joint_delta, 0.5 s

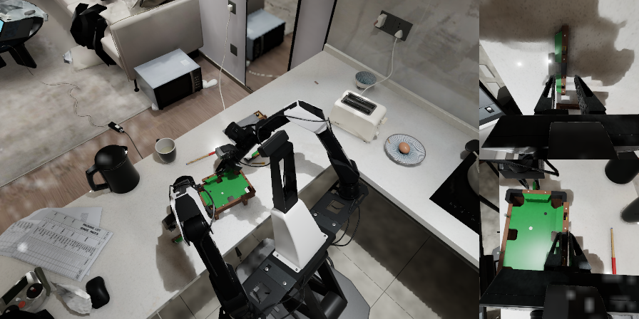R joints 43 111 -87 9 15 -31, 364 42 144, 22 73 -64, 96 -29 1, 11. L joints -22 104 -75 46 20 -100, 315 260 52, 3 20 -98, 98 -21 -1, 33. Camera -158 469 1154, 41 -42 -81, -72 -69 0

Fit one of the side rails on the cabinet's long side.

R502505490509500489489 L500500500500500500499
